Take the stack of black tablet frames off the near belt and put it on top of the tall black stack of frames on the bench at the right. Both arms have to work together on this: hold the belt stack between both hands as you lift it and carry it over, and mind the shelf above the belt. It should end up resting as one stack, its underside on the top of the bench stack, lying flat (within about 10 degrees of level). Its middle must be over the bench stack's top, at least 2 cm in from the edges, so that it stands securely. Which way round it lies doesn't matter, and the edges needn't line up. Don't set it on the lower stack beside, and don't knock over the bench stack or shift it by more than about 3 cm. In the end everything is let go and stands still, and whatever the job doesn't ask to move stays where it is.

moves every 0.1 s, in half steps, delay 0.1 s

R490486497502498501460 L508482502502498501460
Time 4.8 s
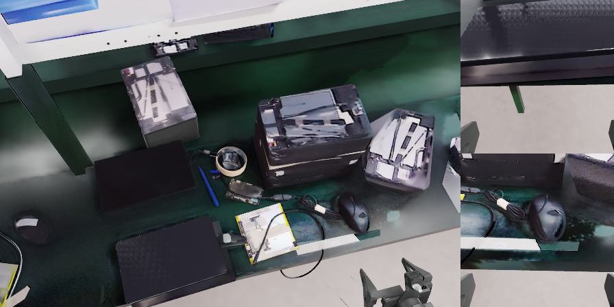C560 R587729310479536591597498524099e624753206 L471743279476538589597503525099e491753164

R478476496504498501460 L517462505504498501460
R464458496507496504460 L528432512510496501460
R446436494511494507460 L538412519516496502460
R437424496512494507476 L546402523518496501475
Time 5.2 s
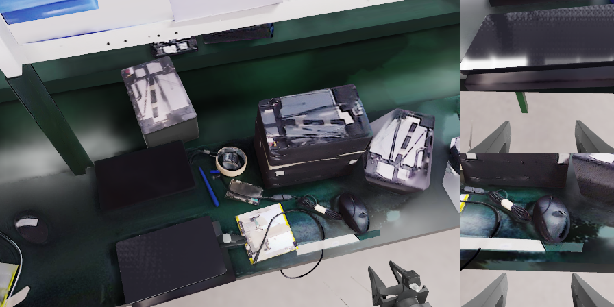C560 R584726310478536591597498524040e622753208 L472737280471537588595503530040e493754168

R433420496514492508492 L543398524516496500492
R432420500514492508500 L544392528516496500500
R433422503515494506500 L541390532518496503500
R432422507512492507500 L543396534518496503500e500488585
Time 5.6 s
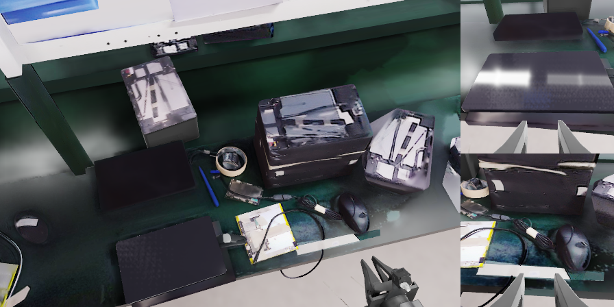C560 R573714310474529592596499527022e614753216 L479720285466529589594502535023e498754181

R430424508512492507500e462484564 L540400536516496502500e489482588
R439432511513494506500e473482563 L538412535513500506500
R443448512510492503500 L527424530511498505500
R460464512506496502500 L526448526506498502500e489480557
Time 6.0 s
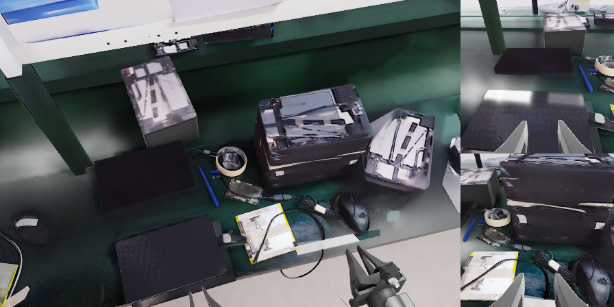C560 R562700312470520593595500531022e606751227 L484702291462520590592501539023e498751197

R462474511503496503500 L522460525506500500500e477480548
R471490507e497490526 L512480516
R482498506e506492518 L501498504
R488502505 L499504502
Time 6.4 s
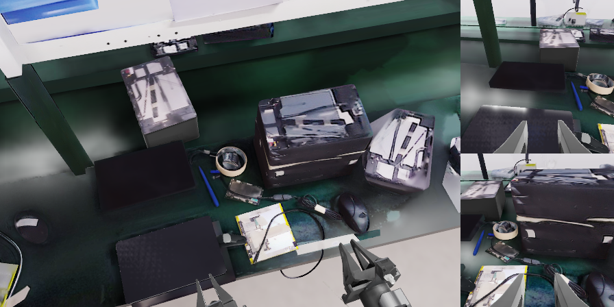C560 R557694312468517593595502532022e603749231 L488694295462517591592498539023e497748205

R496504507 L500506500
R497504505 L500504500
R497504505 L500504500
R497502505
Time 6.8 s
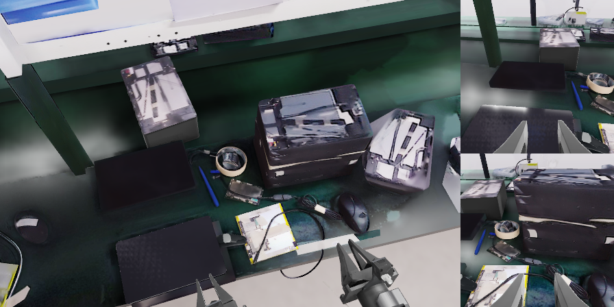C560 R556695313468517593595501532022e604749232 L487694295461517591592498539023e497748205

hold
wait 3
B501505501
B501510501
B502515501
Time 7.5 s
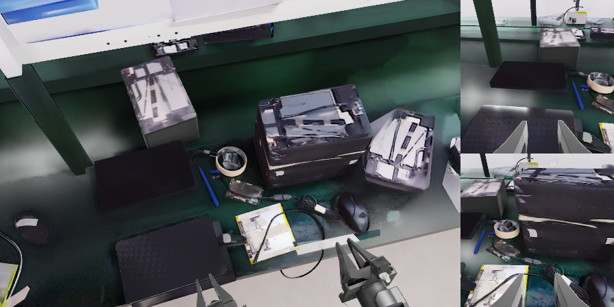C560 R556695313468517593595501533022e604748233 L487694295461517591592499539023e496748205

B502518501
B503520501
B503520502
B504521502
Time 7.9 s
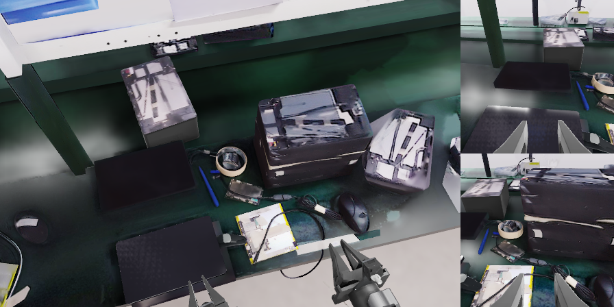C560 R551695312468517593595501533022e599748232 L483694294461517591592499539023e492748204

B504521501
B504521501
B504521501
B503520501
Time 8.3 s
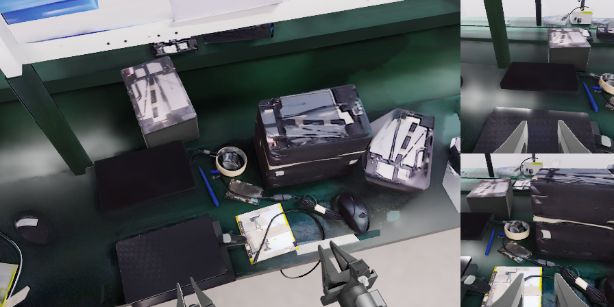C560 R546695312468517593594501533022e594748231 L477694293461517591592499540023e486748203

B503520501
B503520501
B503520501
B504521501
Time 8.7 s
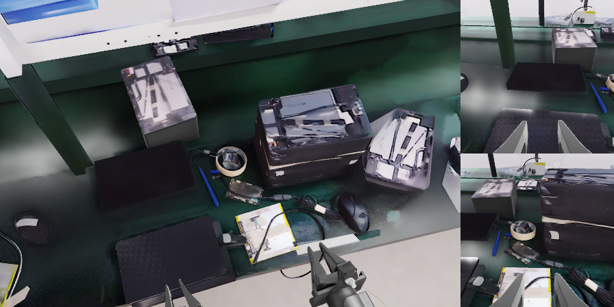C560 R541695311467517593594501533022e589748230 L472695292461517590592499540023e481748202

B504521502
B504521502
B504521501
B503520501
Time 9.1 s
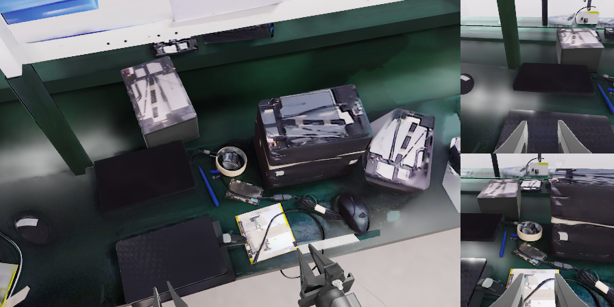C560 R536695310467517593594501533022e584748230 L467695291461517590592499540023e477748201

B503520501
B503520501
B504520501
B504521501
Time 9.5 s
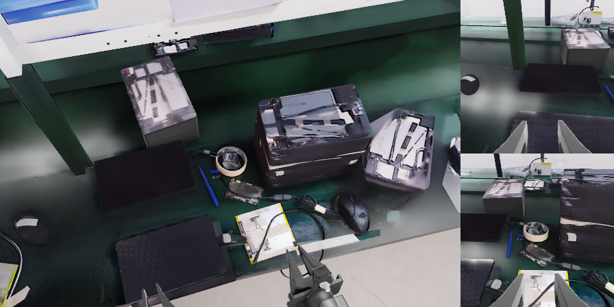C560 R530695309467517593594501533022e579748229 L462695290461517590592499540023e472748200

B504521501
B504521502
B503521502
B503520501
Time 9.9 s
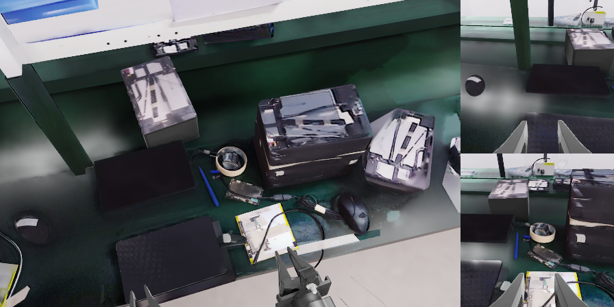C560 R524695308467517593594501534022e573748228 L456695289460517590591499541023e466748199

B503520501
B504520501
B504520501
B504520501
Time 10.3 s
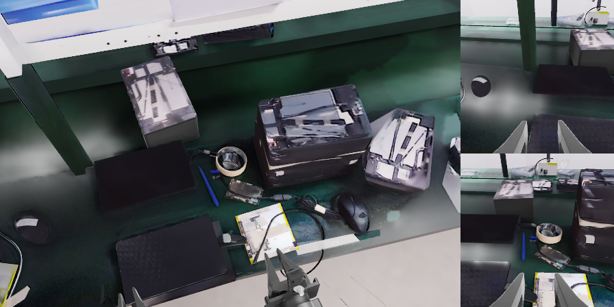C560 R520695308467517593594501534022e569748228 L451695288460517590591499541023e461748198

B504521501
B503521502
B503521502
B503516501
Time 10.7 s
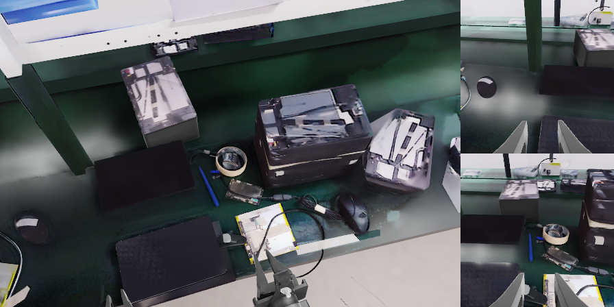C560 R514695307466517593594501534022e564748227 L446695287460517590591499541023e456748198

B502511500
B502506500
hold
hold
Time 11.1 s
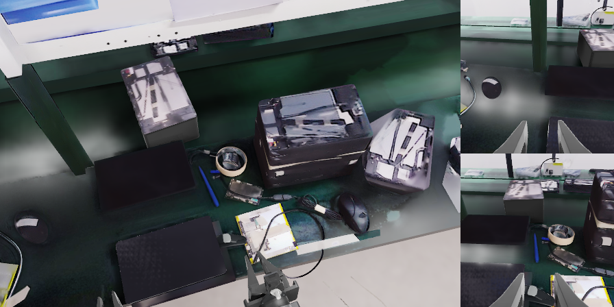C560 R511695306466517592594501534022e560748227 L442695287460517590591499541023e453748197

hold
L498502506498498499500e502498507
L491510523492498498500e501494517
L483520545487498496500e501486532
L472524567483498493500e502478551
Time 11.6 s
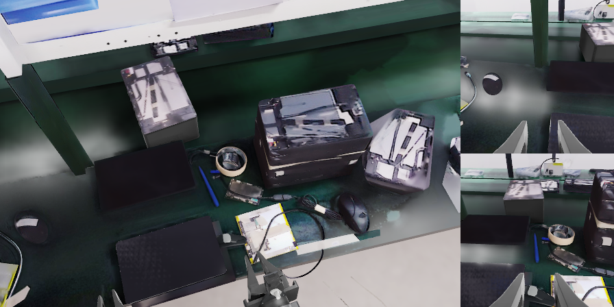C560 R511695306466517592594501534022e560748227 L441697289459521589591501542023e453748198

L469534585477500487500e504470564
L468544595472500482500e508462573
L469548599471500479500e509456577
L477552600467504476500e510450580
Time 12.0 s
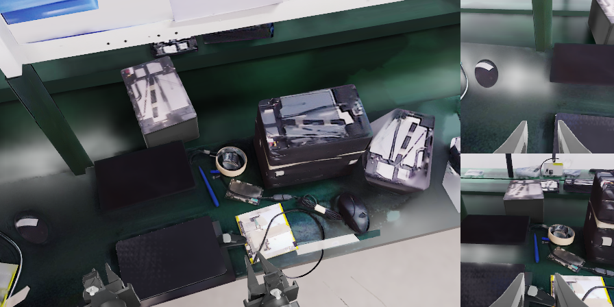C560 R511695306466517592594501534022e560748227 L433706306460541582590501543023e453741211

L488554599465508471500e512444581
L500550594466510467500e512438581
L517546586468512466500e513436577
L536542577470516466500e514436568
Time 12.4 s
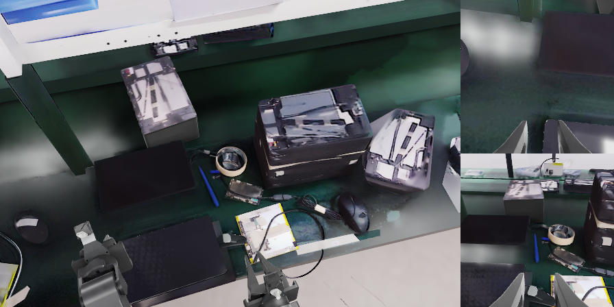C560 R511695306466517592594501534022e560748227 L430715322473564572592495539023e454731224

L553534567472520467500e516436561
L561522557475520470500e517438555
L565512548481520472500e515442548
L564506537484518477500e514452537
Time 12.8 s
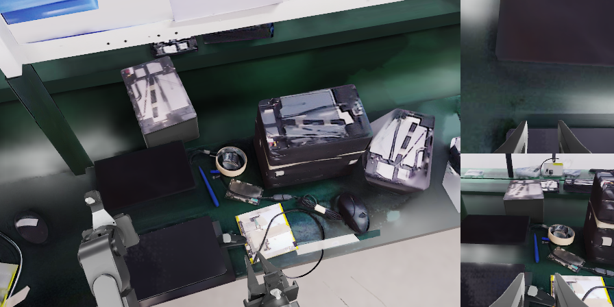C560 R511695306466517592594501534022e560748227 L439722334498580559594481529023e455719236

L555504526489514482500e513462529
L543496519493510488500e511474518
L526492510498506493500e507486510
L517490507
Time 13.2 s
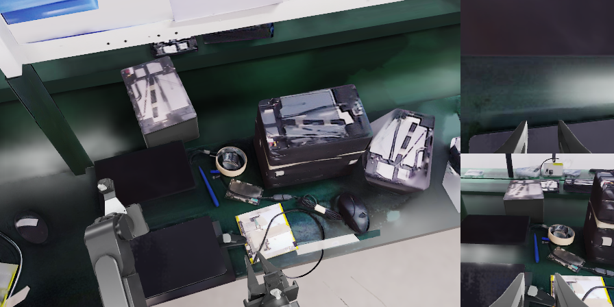C560 R511695306466517592594501534022e560748227 L444723337507584554594476526023e456714239

L513488506
L513488506
L513488506
L513488506
L511488505
L510492503
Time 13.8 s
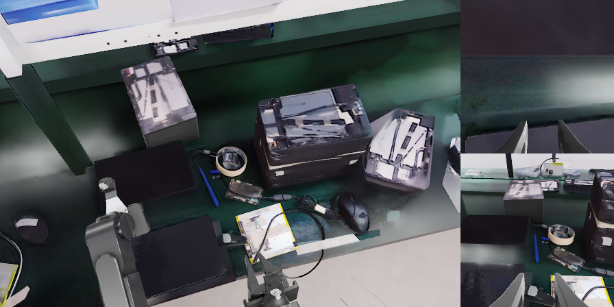C560 R511695306466517592594501534022e560748227 L445723337508584554594475525023e457714240

L504498501
hold
R503502505e499498502
R504508522497502497500e495496509
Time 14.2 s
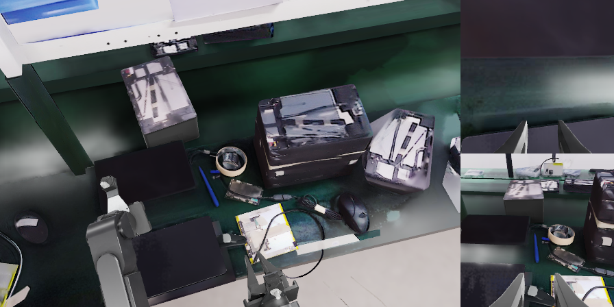C560 R511695306466517593594501534022e560748228 L446722338509584554594474524023e457713240

R508516546492506493500e488490521
R514522573486510490500e482484534
R516530588482510491500e474478540
R517538599477510491500e467474542
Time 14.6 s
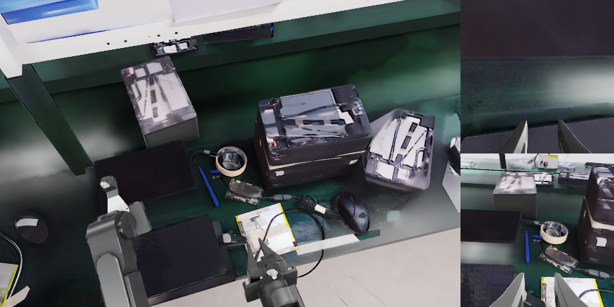C560 R512697316470524592595497532022e558746232 L446722338509584554594474524023e457713240

R519548606474512490500e463470548
R520552610469510493500e460464551
R513558606466504496500e457458554
R507560598463502498500e455454554
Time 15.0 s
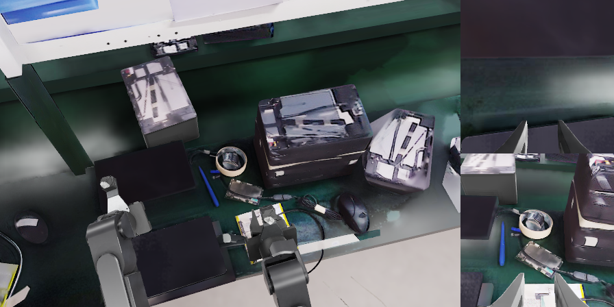C560 R516705339478543588596495527022e551738244 L446722338509584554594474524023e457713240

R496564586461498499500e454450551
R479562573460494503500e454446551
R464558558459490505500e455442547
R449554541461484505500e457442542
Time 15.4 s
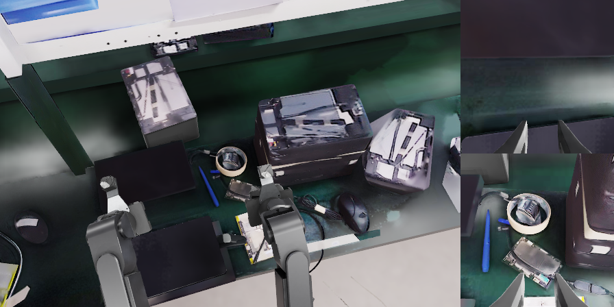C560 R515714353476561576595500530022e544729253 L446722338509584554594474524023e457713240

R436546527464480508500e458444536
R428540512468478510500e462446531
R427532502470476510500e466450525
R427524493474478509500e471456521
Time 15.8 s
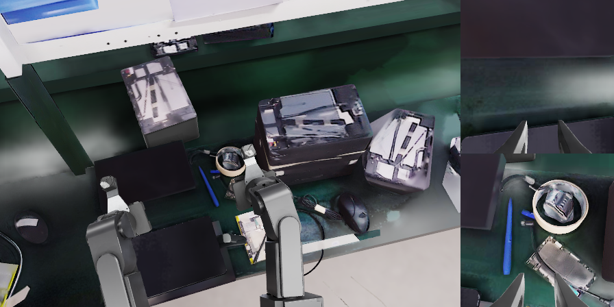C560 R503720358463575555589513543022e537717261 L446722338509584554594474524023e457713240

R434514489479482508500e475462516
R446510486486484506500e480472511
R462508489490490505500e486484504
R479508492495494503500e492494500
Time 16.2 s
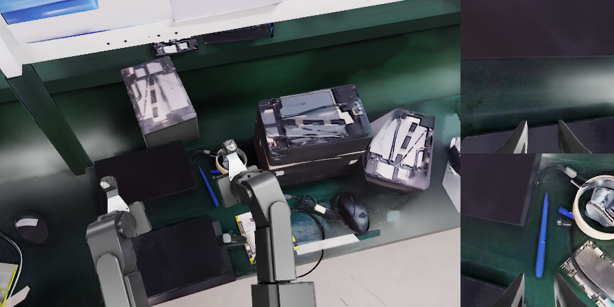C560 R495721358456578544584520550022e533711264 L446722338509584554594474524023e457713240

R489506495
R493504496
R491504495
R491504495
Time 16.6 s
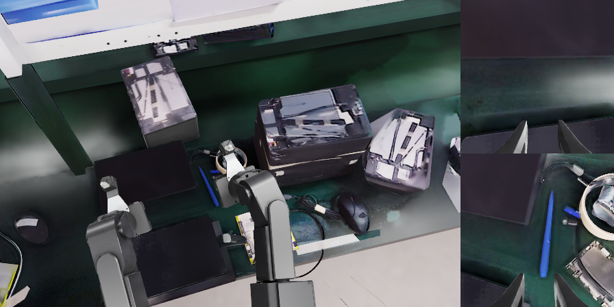C560 R494722357455578543584521551022e533710264 L446722338509584554594474524023e457713240

R493502496
R495502496
hold
hold
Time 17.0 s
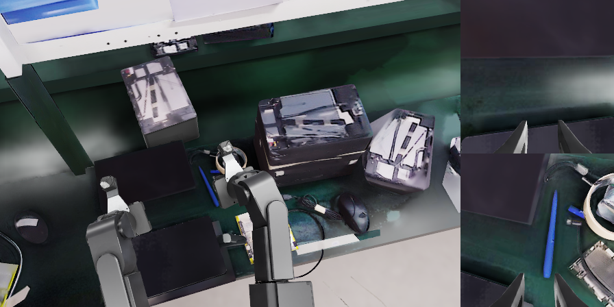C560 R493722357454578542583522551022e532710265 L446722338509584554594474524023e457713241

hold
B506501500
B511501500
B516501500
B519501500
B520501500
B521501500
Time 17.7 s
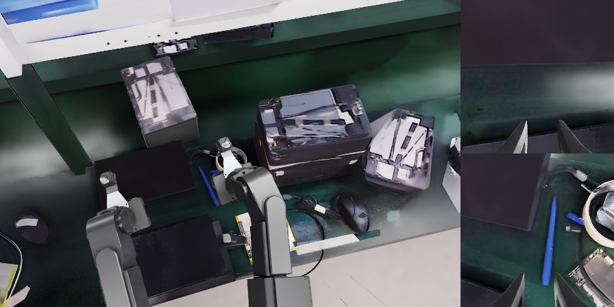C560 R492722360454578542583522551022e531710267 L445722341509584554594474524023e456713243

B520501500
B521501500
B520501500
B520501500
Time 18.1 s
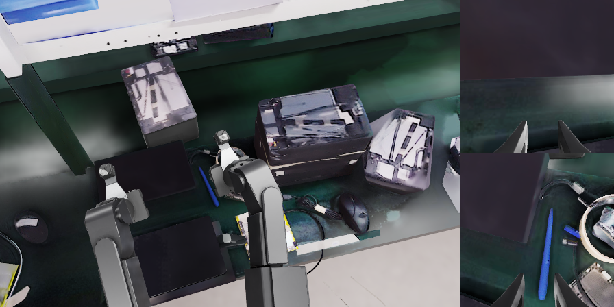C560 R490722365454578542583522551022e530710272 L444722346509584554594474524023e455713248

B520500500
B520500500
B521500500
B521501500
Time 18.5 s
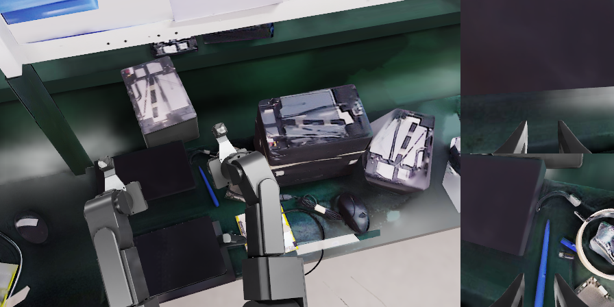C560 R489722369454578542583522551022e529710277 L443722350509584554594474524023e454713253

B521501500
B521501500
B520501500
B520500500
